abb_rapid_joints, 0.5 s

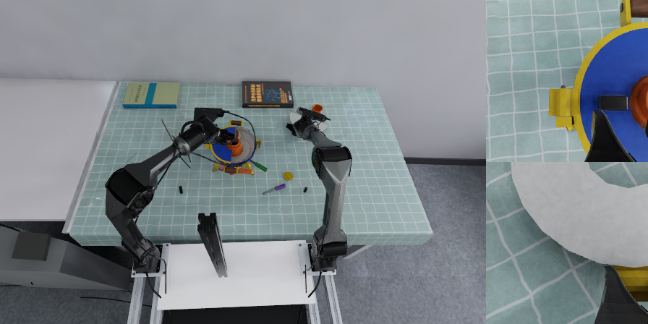R joints 5 127 -88 -30 32 55, 526 -297 41, 46 -23 -86, -44 -90 0, 27. L joints -42 100 -87 19 56 -42, 378 70 201, 49 -7 -87, -10 -99 3, 34. Camera -194 -8 968, 52 -2 -85, -1 -100 2
T_ROB_R: MoveAbsJ [5.5,126.7,-88.4,-30.2,32.2,54.8], vmax, fine, tool0;
T_ROB_R: g_MoveTo 27.0;
T_ROB_L: MoveAbsJ [-41.7,99.6,-87.1,19.3,56.3,-41.9], vmax, fine, tool0;
T_ROB_L: g_MoveTo 34.2;

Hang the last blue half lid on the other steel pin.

T_ROB_R: MoveAbsJ [5.9,122.8,-90.0,-26.1,37.3,50.1], vmax, fine, tool0;
T_ROB_R: g_MoveTo 0.0;
T_ROB_L: g_MoveTo 34.4;
